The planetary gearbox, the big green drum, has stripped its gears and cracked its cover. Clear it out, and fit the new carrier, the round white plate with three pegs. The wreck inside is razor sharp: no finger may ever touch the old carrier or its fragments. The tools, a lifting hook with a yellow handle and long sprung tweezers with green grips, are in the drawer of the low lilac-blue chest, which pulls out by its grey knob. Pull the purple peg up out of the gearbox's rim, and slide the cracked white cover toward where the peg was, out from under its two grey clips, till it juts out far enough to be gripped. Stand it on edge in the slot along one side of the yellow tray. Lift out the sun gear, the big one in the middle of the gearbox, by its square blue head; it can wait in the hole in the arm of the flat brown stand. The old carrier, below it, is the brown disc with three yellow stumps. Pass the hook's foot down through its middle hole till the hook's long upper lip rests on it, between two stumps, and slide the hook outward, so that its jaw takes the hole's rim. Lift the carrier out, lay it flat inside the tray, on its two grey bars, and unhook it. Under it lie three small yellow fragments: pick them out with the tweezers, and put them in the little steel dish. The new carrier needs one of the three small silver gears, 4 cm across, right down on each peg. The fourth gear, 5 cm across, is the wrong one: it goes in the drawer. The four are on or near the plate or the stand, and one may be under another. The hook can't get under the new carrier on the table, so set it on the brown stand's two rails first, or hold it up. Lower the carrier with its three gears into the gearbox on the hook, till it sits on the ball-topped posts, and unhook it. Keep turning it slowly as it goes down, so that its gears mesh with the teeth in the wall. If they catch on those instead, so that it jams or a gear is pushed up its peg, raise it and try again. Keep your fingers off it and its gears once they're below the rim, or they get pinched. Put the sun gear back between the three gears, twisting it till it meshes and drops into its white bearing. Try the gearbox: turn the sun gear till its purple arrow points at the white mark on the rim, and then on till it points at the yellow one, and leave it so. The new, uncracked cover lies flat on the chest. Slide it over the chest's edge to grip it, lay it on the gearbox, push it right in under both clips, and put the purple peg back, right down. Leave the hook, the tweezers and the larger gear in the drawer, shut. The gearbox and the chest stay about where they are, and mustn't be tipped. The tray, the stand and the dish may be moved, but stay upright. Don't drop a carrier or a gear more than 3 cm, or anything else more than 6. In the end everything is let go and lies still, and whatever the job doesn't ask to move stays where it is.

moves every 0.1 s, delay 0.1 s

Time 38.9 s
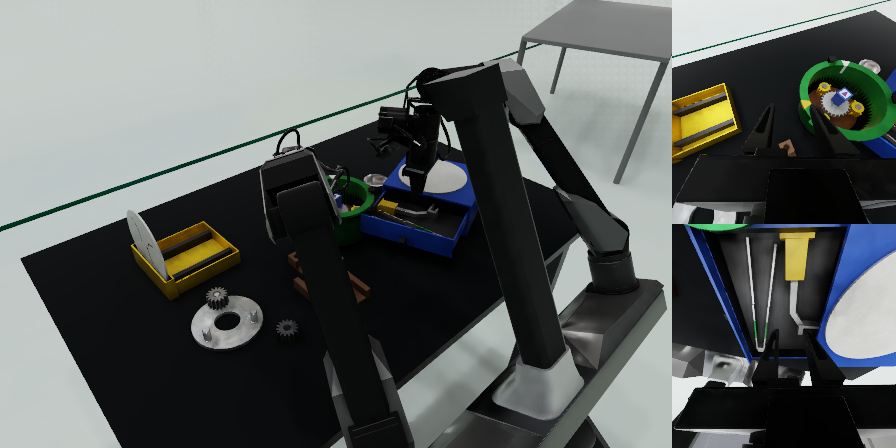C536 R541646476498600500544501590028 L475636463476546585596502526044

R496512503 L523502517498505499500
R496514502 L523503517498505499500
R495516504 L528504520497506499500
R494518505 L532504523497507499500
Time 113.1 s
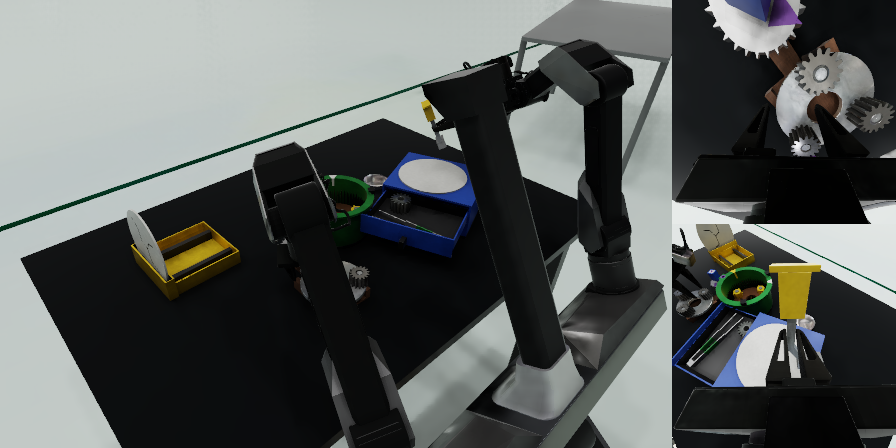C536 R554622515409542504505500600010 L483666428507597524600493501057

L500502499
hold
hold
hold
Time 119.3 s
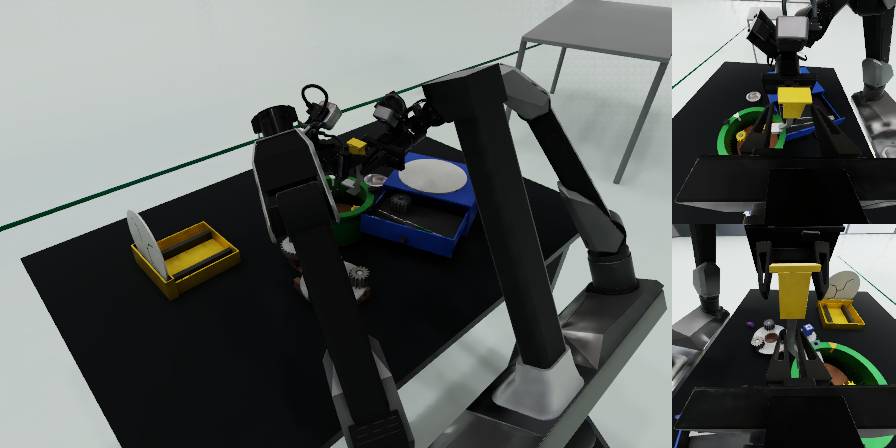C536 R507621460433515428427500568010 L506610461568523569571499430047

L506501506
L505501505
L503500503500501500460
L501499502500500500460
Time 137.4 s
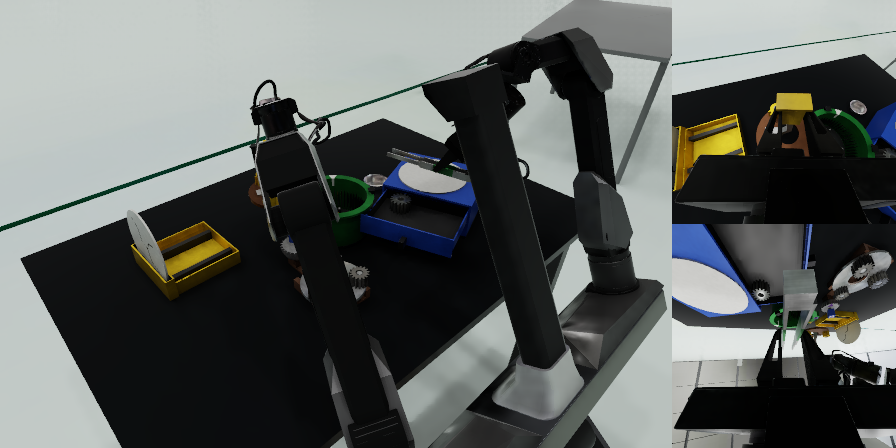C536 R547617458452584526439490421021 L460616473468537587593495536024

R500502497487524506500 L470508488500493500490
R500502498487524507500 L468509487499493500490
R499502498484529509500 L465510486499492500490
R500501498486525507500 L469508488499493500490
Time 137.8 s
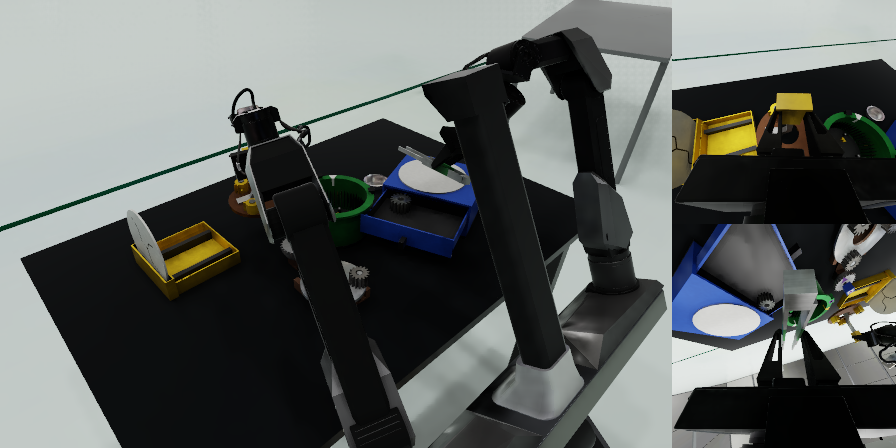C536 R547617458453584526416466458021 L448618469461537584590494544024

R500501499486524507500 L468510487499493501490
R500501498484529509500 L466512487500493500490
R500501499486525507500 L469513488499493500490
R500502498486524507500 L467515486498492500490
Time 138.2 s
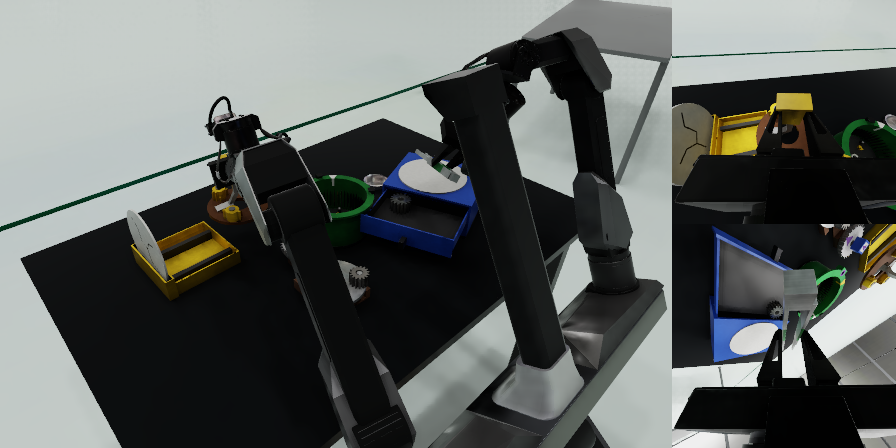C536 R547617458453584526413451500021 L437621464454537581586495551024

R500502498483530509500 L465516485499492500490
R500502499486525507500 L470514488499493500490
R500501499487524507500 L468516486498492500490
R500501499484528509500 L467517486499492500490
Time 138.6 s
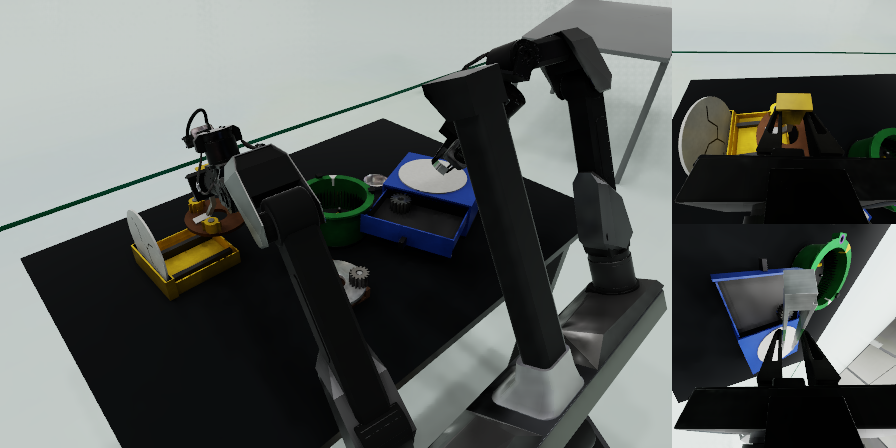C536 R547617458453584526429446546021 L426625460448537577581495558024

R500502498486524507500 L470515487500493500490
R500502498487523507500 L473515488499493500490
R500502499488522506500 L479514490499494500490
R500502499489519505500 L482513492499495500490
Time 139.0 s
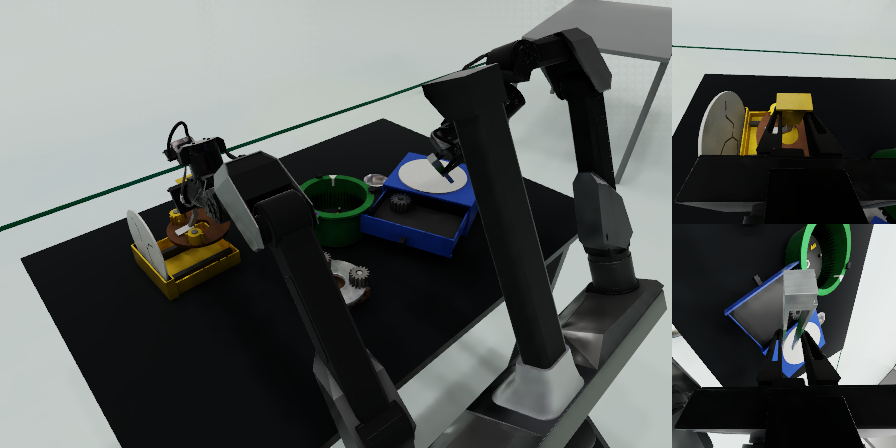C536 R547617458453584526458453577021 L417629456442537573577494564024

R500501498491515504500 L484511492499496500490
R500501499495509502500 L487509493499496500490
R500501499494510503500 L491508495
R500502499492514504500 L493508496
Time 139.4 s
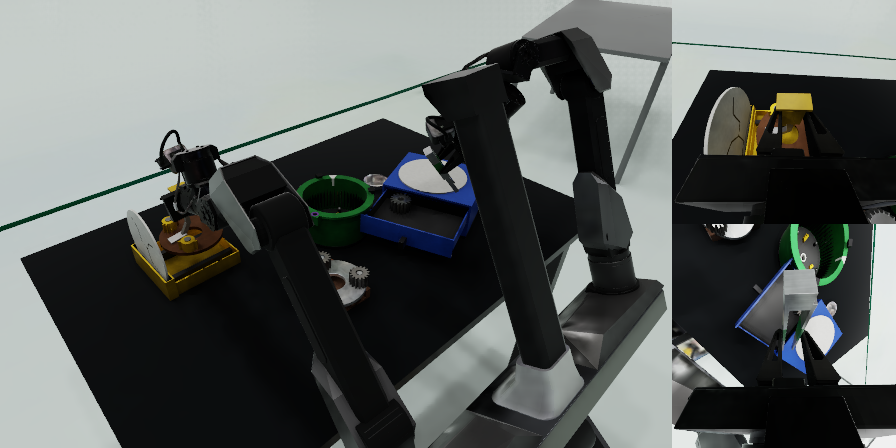C536 R547617458453584526477460588021 L414632455440537571575494566024

R500502499492515504500 L493510495
R500502498492514504500 L493512494
R500502498492514504500 L494513495
R500501499494511503500 L494511495
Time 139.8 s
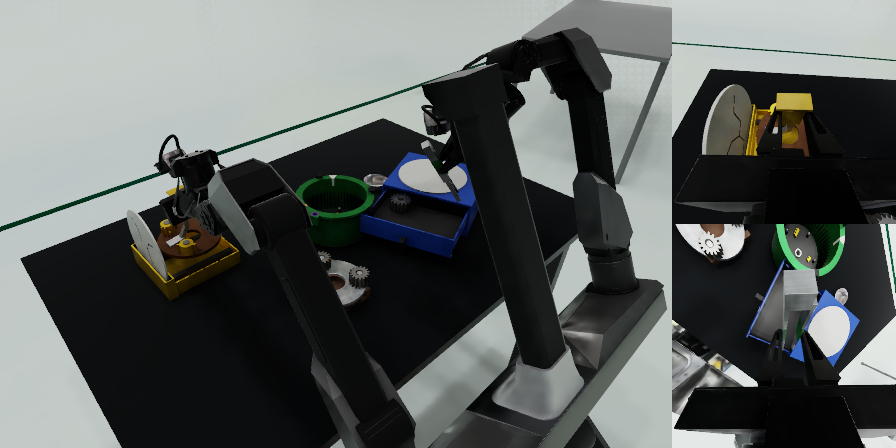C536 R547617458453584526500470596021 L413634454440537571575495566024

R500501499497505501500 L495508496
R500502499 L495505496
R500502499 L496503497
R500501498 L496502497
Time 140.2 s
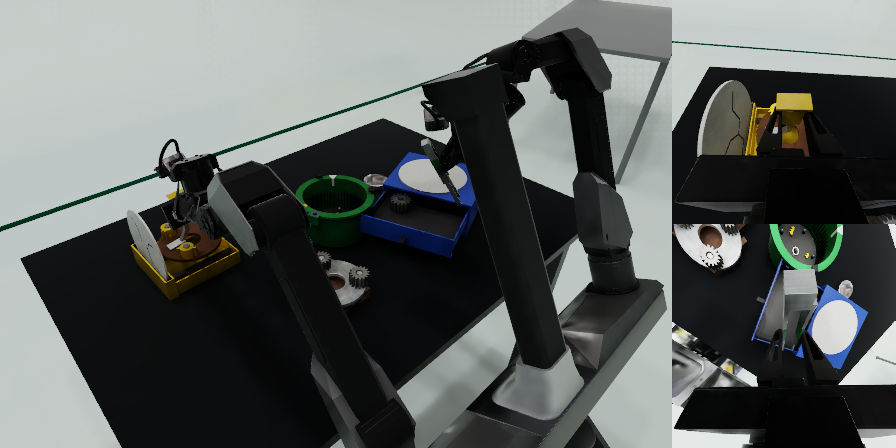C536 R547617458453584526505473596021 L413636454440537571575494566024

R500501498 L495503496
R500502499 L496502497
L498502498
hold
hold
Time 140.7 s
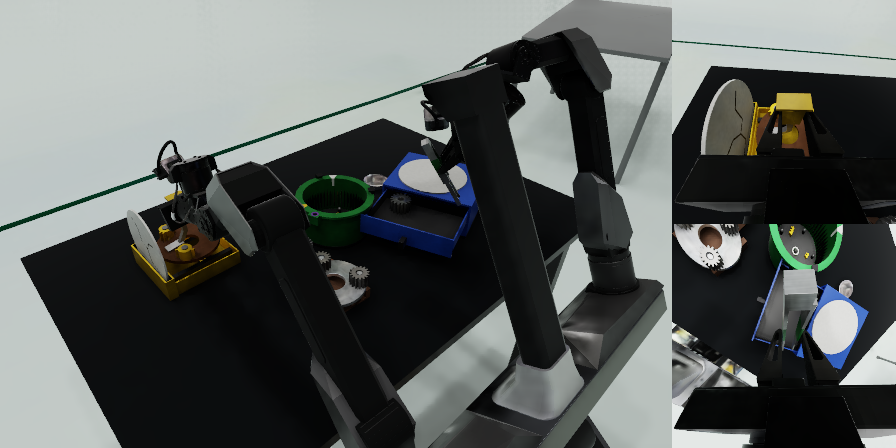C536 R547617458453584526505473596021 L412636453440537570574495567024

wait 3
R493499509498502502500 L499505501499500499490
R486498519496505504500 L499510502498500499490
R481497528494509507500 L499512502
R480496532494510508500 L500510501
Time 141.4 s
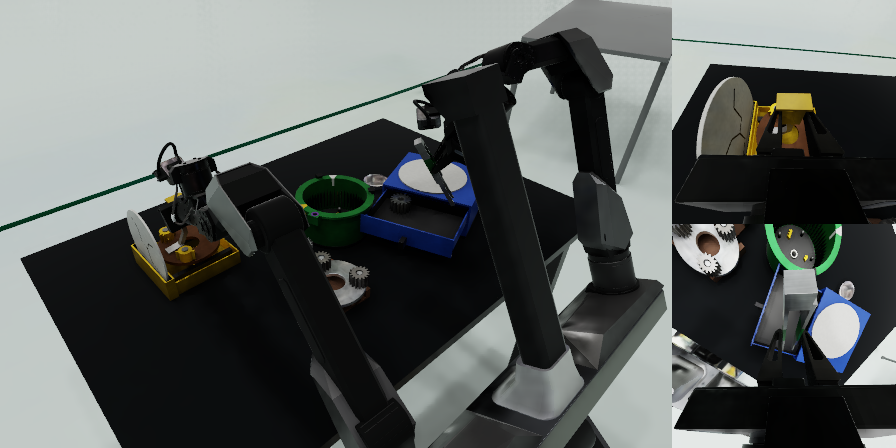C536 R542619462452584524509478597021 L412639453440539570574495567024

R479495534494511509500 L500507500
R486496523496507506500 L500503500
R487497523497506506500 L500504500
R483499525496507507500 L501505501499501501490
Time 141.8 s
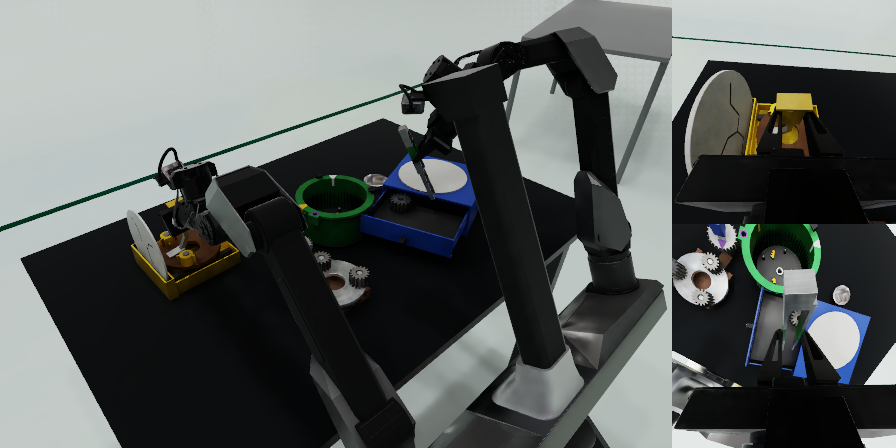C536 R535618472447582523520486597021 L412641453440539570574495567024

R483498529496508508500 L501505501
R485499523497506506500 L501505501
R491500514499504503500 L501503500
R492500511499503503500 L501503501499500502490
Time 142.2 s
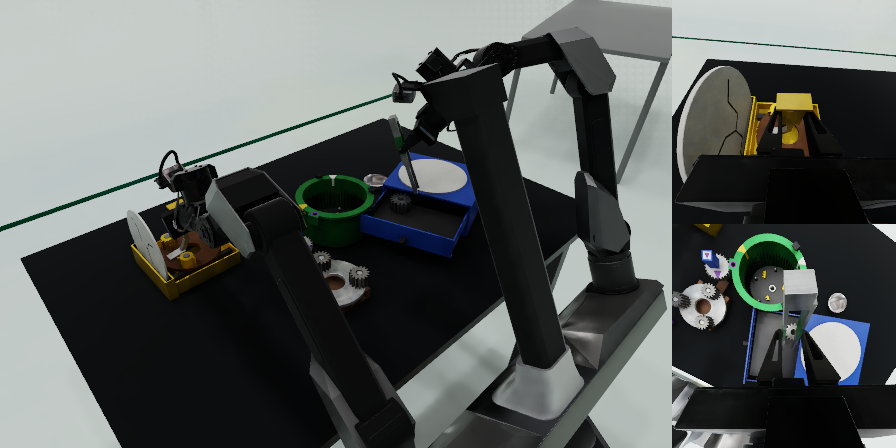C536 R530618481443578525530492595021 L412642453440539570574495567024

R492500511498502504500 L502503501
R492499513498503504500 L503505502498500501490
R494499511499503503500 L504505502
R494499509499502502500 L503506502498501500490
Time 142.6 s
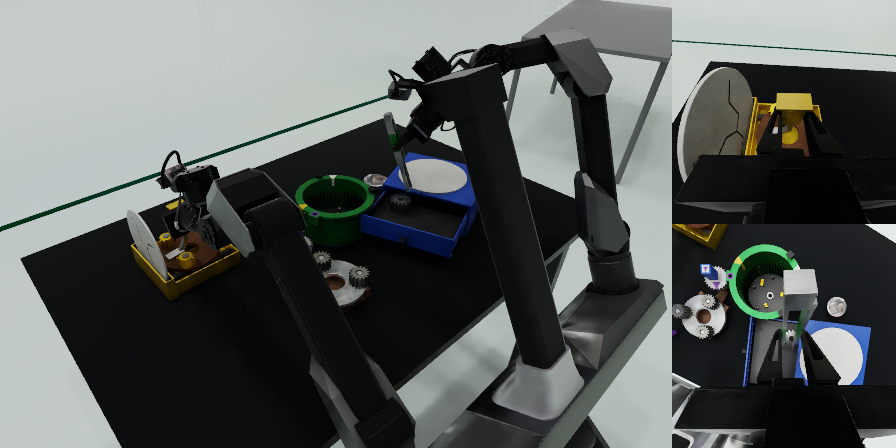C536 R527618485440576524533496594021 L412642454438538569573497568024

R495500507499501502500 L503506501498501501490
R495500507499502502500 L503507502
R495500507499502502500 L503508501
R496500506 L503508501497501500490
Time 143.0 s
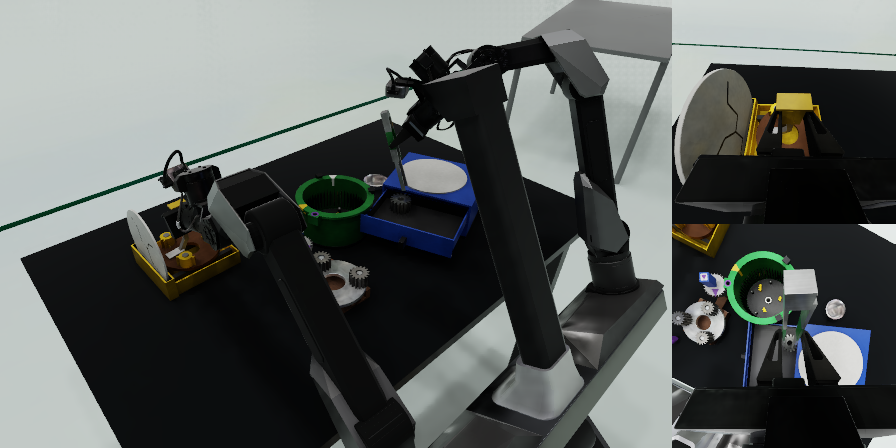C536 R526618487439576524534498594021 L412642454438537569574498568024

R497499504 L503508500497501500490
R498498502 L502507500
R499498502 L502507500
L502507500
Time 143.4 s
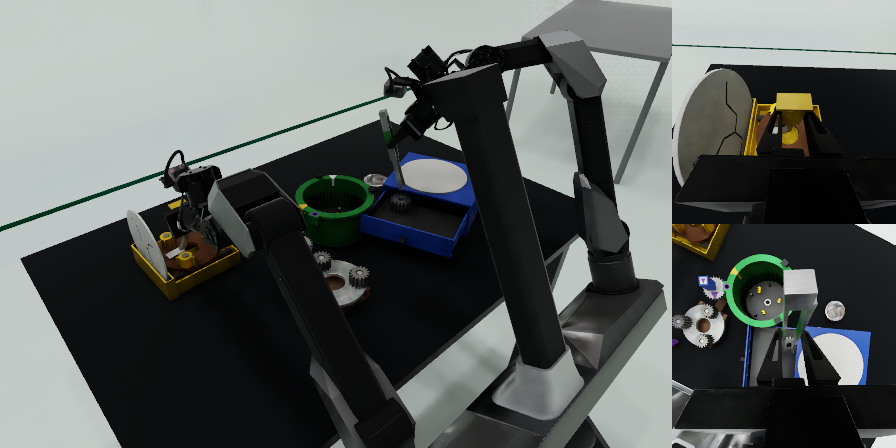C536 R525618488439575524535499594021 L412642454438537569574499567024

L502507500
L502506500
L501505500
L501505499
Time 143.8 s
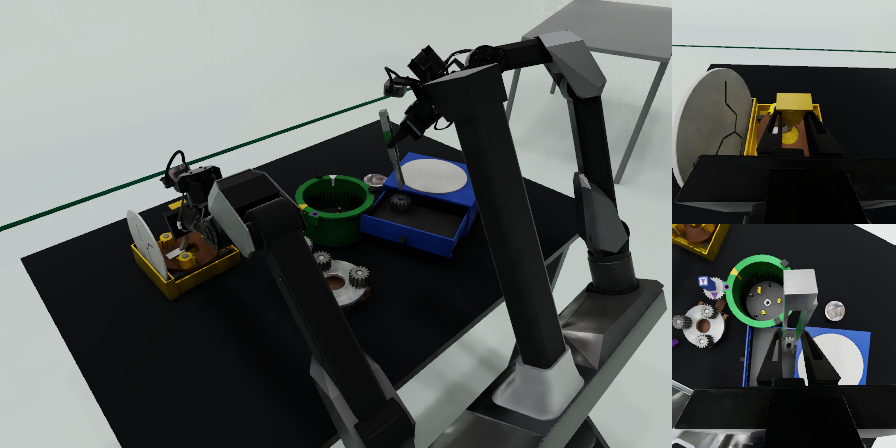C536 R525618488439575524535499594021 L412643454438538569574500567024

L501505499
L501505500
L501505499
L501504500
L501504499
L501504499
L500504499
L500503500
L500502500
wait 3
R488497498501501503500
R477495496502502506500
R467495492503502507500
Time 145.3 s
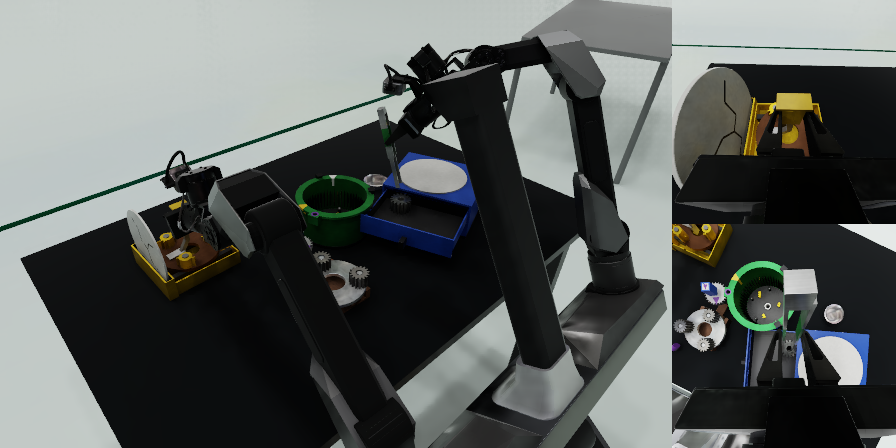C536 R522617488436573526537499593021 L412643454438538569574500567024

R463498491504502506500
R461498490503502506500
R474501492502501503500
R473503492502501504500
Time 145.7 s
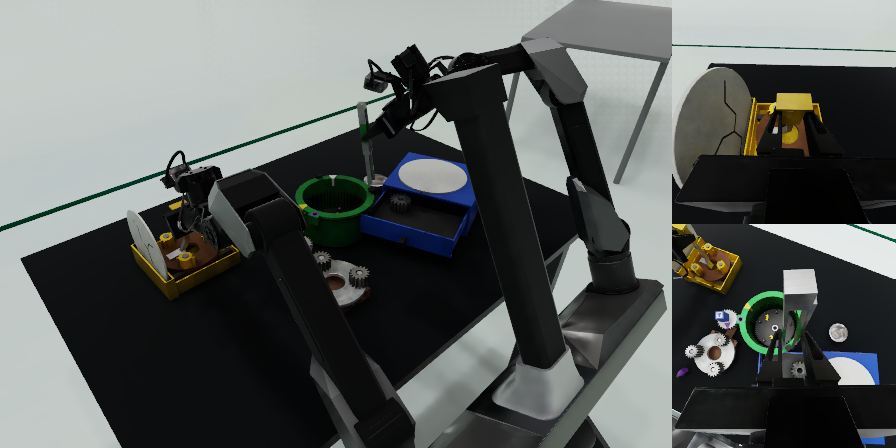C536 R508614486431565532540499592021 L412643454438538569574500567024

R467501492503502506500
R461500490503503507500
R472505490502501503500
R472510490503501503500
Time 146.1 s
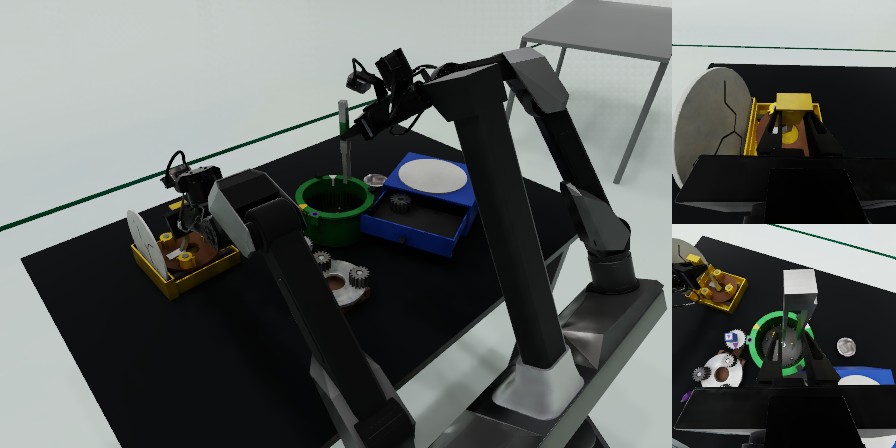C536 R497613484426557536544500590021 L412643454438538569574500567024

R468512491504503505500
R475509491502502504500
R482524491 L503500502
R485531494 L506501505
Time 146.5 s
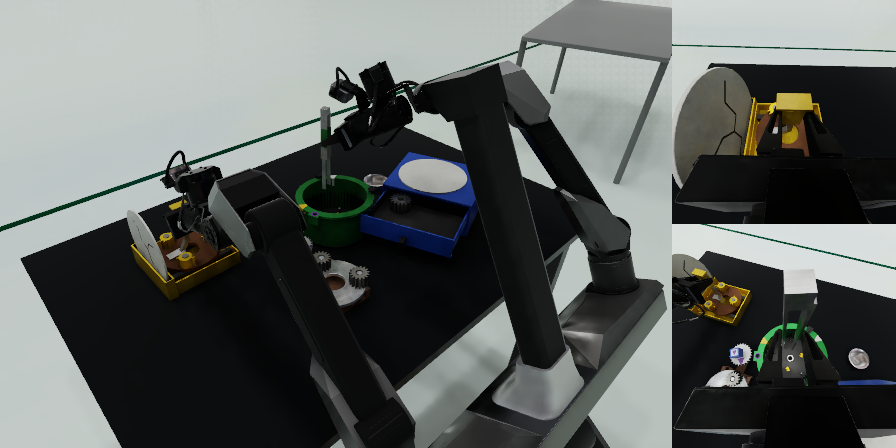C536 R487616481424551540547500588021 L413643454438538569574500567024

R487536495 L506501506
R490538495 L505500505
R492534495 L503500504
R494526496 L503500503499500500490
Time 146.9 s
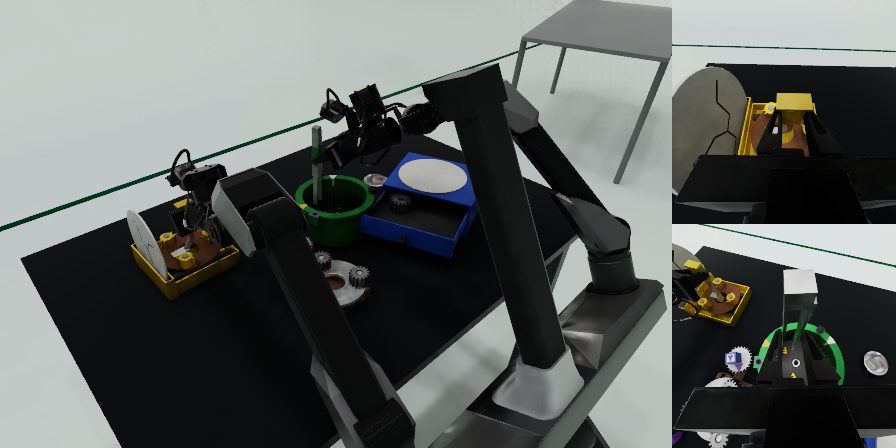C536 R483627481424551541547500588021 L415643456438538569574500567024

R495519497 L501500502
R497516497 L502500502
R498514498 L502500503
R499513498 L502500503
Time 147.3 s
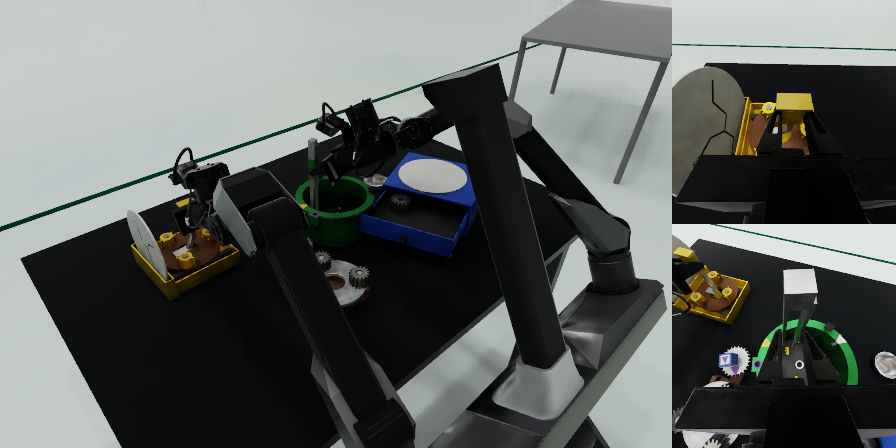C536 R482632480424551541547500588021 L416643457438538568574500567024

R499511499 L501500502
R499510499 L501500502
R499510498 L502500502
R499511498 L502500502
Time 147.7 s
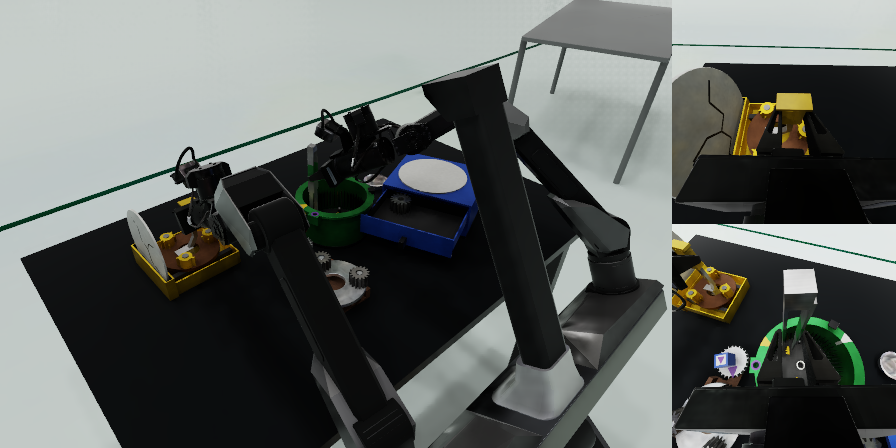C536 R481635480424551541547500588021 L416643458438538568574500567024

R500508498
R500505499
R500502499
R500502499
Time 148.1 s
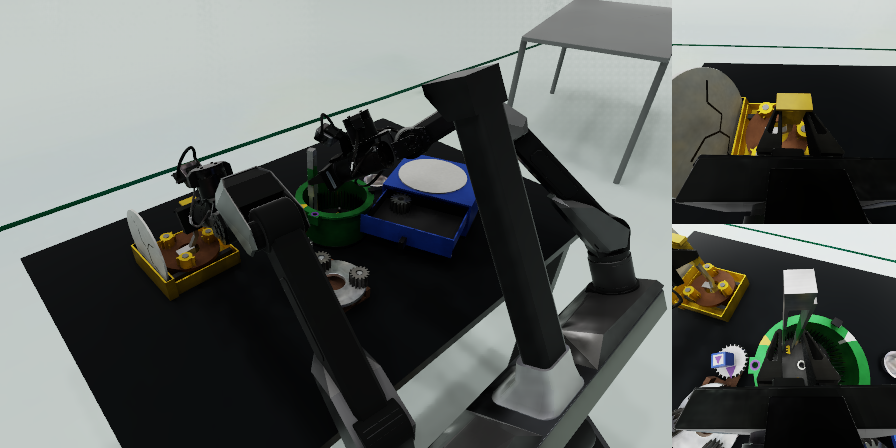C536 R481637480425552540547499588021 L416643458438538568574500567024

R500502499
R500502499
R500502499
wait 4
L500493500
L500485500
L500474500
L500462500
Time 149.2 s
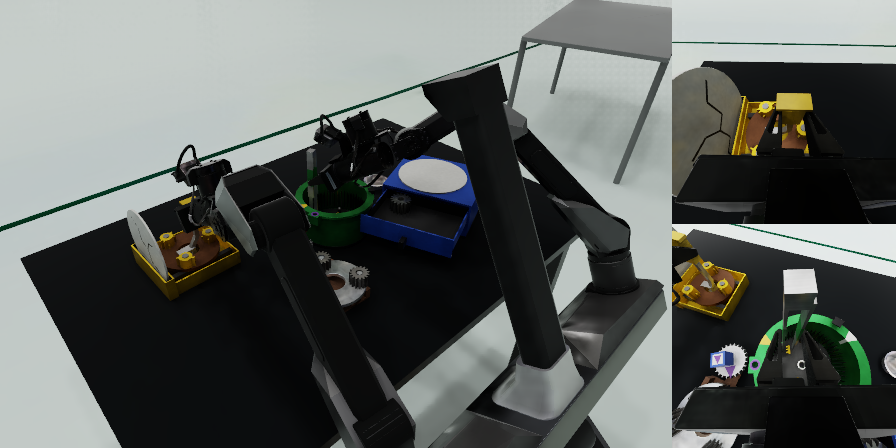C536 R481637480425552540547499588021 L417641458439541567574501567024

L507459498502502501490
L515462496502504501490
L526472492502506501490
L534480490502508500490
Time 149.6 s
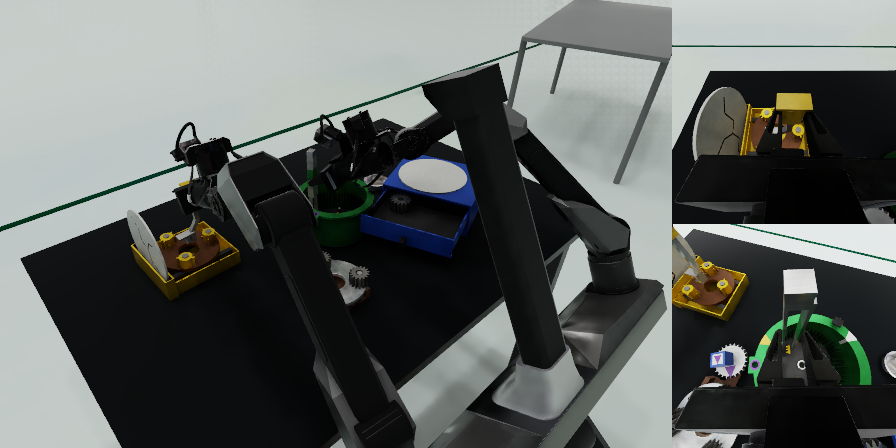C536 R481637480425552540547499588021 L422630457441540570577501564024

L536485488501508500490
L535485488501508500490
L536486488501508500490
L537488487501508501490
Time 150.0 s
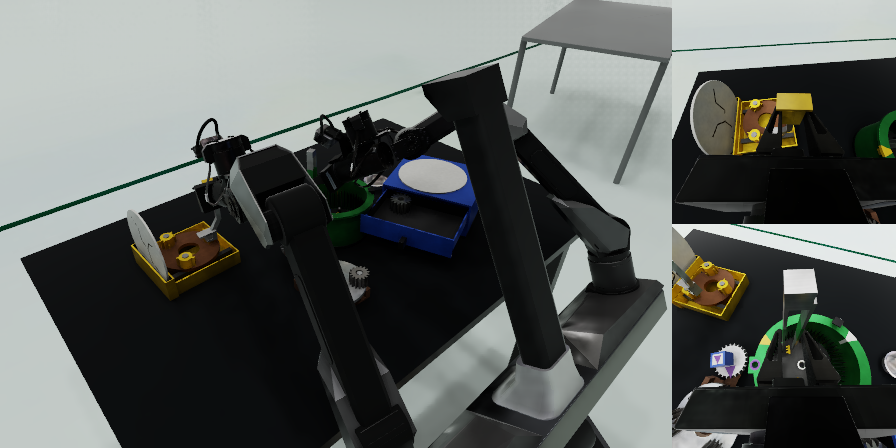C536 R481637480425552540547499588021 L436627453449541576583501555024

L526490491502506501490
L526491490502506500490
L531493488502507500490
L537493487501509500490
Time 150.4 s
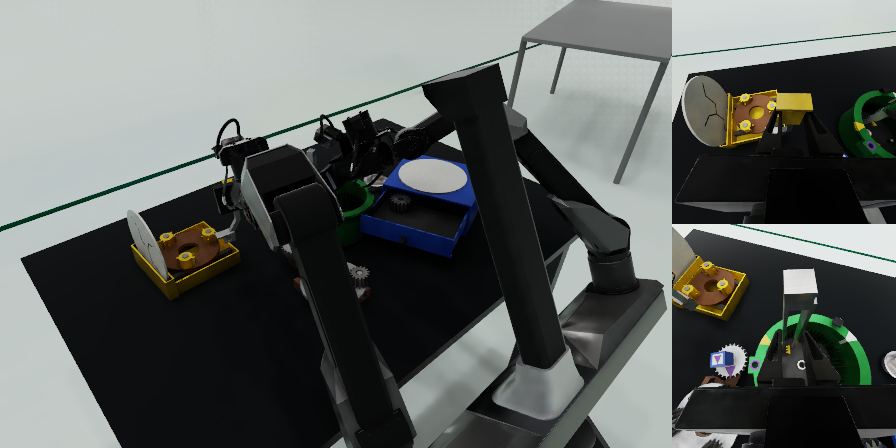C536 R481637480425552540547499588021 L447626449456541580588501547024

L525492490501506500490
L525492490502506500490
L531494488502507500490
L537495486502509500490
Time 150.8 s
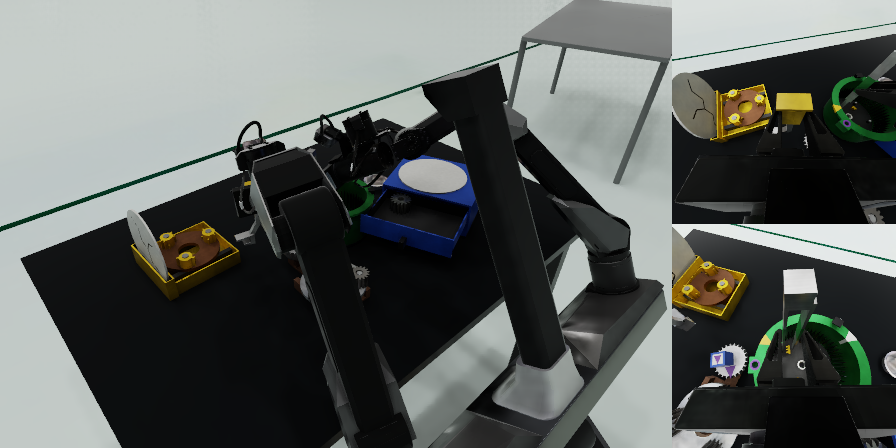C536 R481637480425552540547499588021 L459625445464541584592501539024

L525494490502506500490
L524494489502506500490
L530496487501507500490
L536497485501508500490
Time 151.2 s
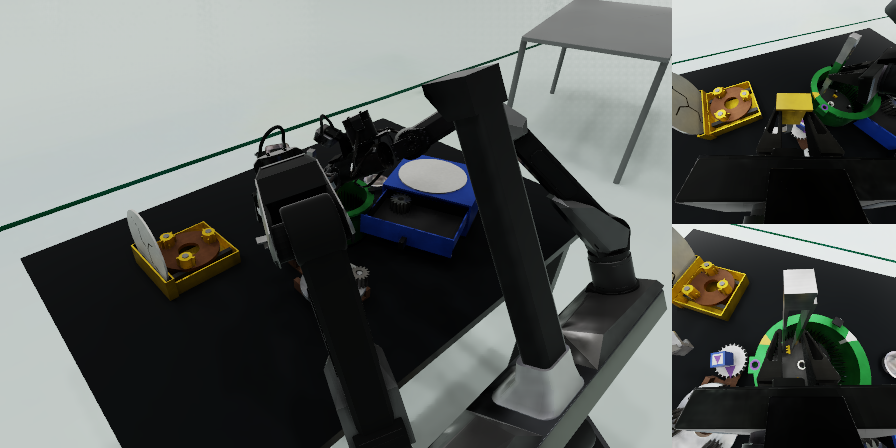C536 R481638480425552540547499588021 L470625441473541587596501529024

L525496489502506500490
L525497489502506499490
L530499487501508500490
L535500484501509500490
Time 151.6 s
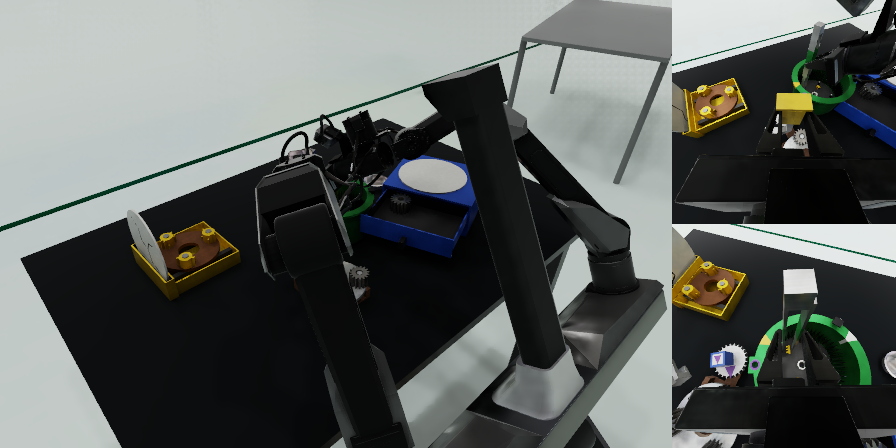C536 R481638480425552540547499588021 L480625438480540589598500521024

L524499489502506499490
R500503500500497500500 L524500489502506499490
R500506500500494501500 L527502488501507500490
R501507502500495501500 L529504486501508500490
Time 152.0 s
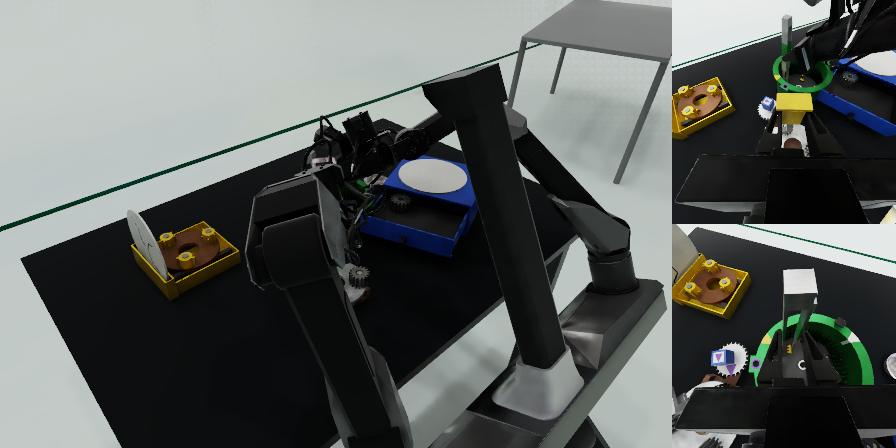C536 R480640479423552536542499591021 L493627433491540591599500510024

R502503503 L519502491501505500490
R501500503500499501500 L513505493501503499490
R500502502 L511507495501503499490
R500502503 L509509495500503500490
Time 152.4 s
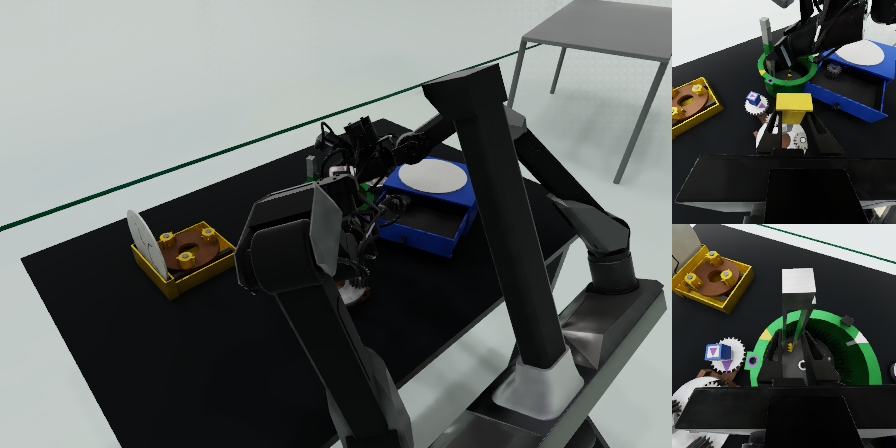C536 R481642479422552535540499592021 L499628430495538592600500505024

R500501502 L505510497
R500502501 L503509499
R500501501 L501510500
R500501501 L500509500
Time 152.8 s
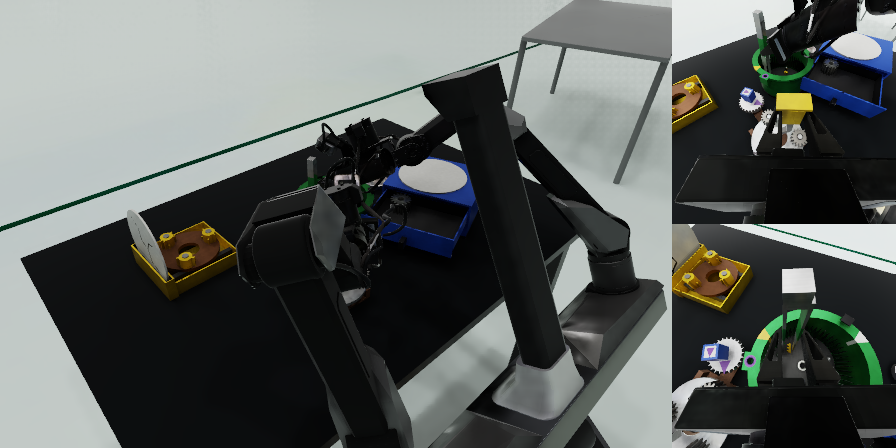C536 R481642479422552535540499592021 L501631429497538592600500503024

R500501502 L499509499
R500501502 L499509499
R499501502 L499508499
R499500501500500500489 L500505500
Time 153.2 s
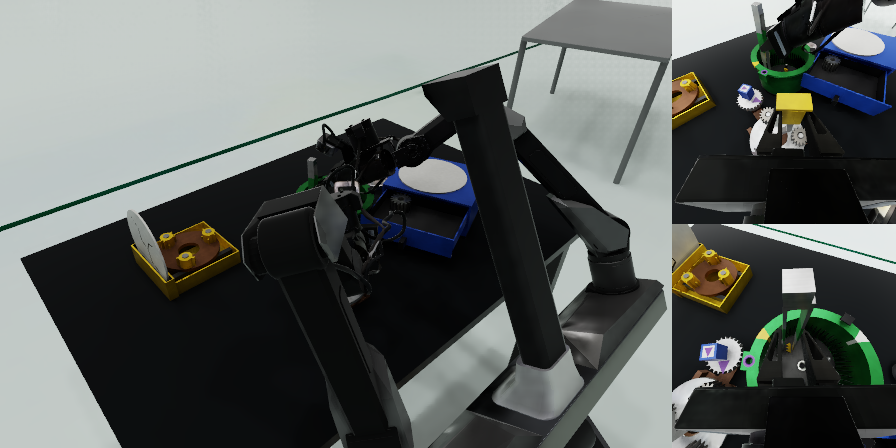C536 R481643480422552535540499592021 L501634429497538592600500503024

R500500501500500500489 L500502500
R500499501500500500493
R500499501500500500493
R500500501500500500493
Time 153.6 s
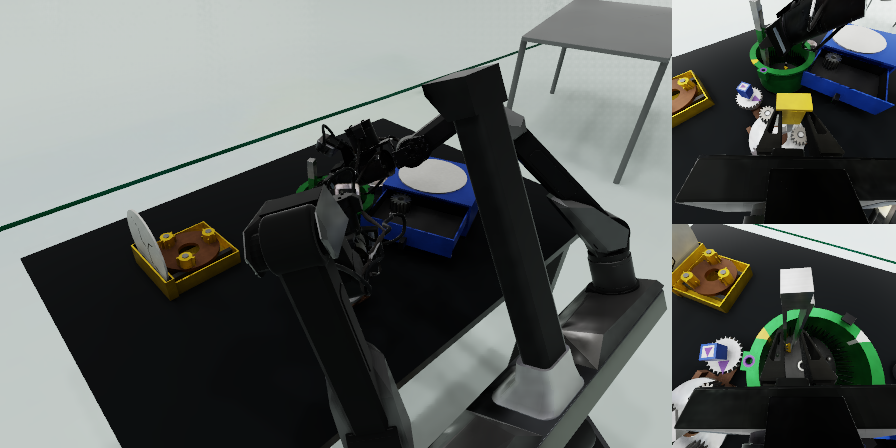C536 R481643479422552535540499592017 L501635429497539592600500503024

hold
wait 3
R500492500
R500485500
R500472499501500502490
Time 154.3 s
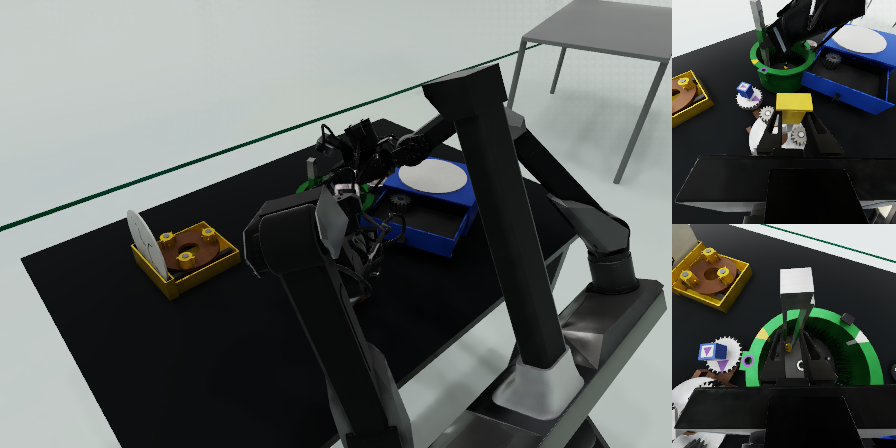C536 R481643480423553534540499592017 L501635429497539592600500503024

R501460498501500504490
R501464498501500504490
R502463500501500504490
R503463499501500503490
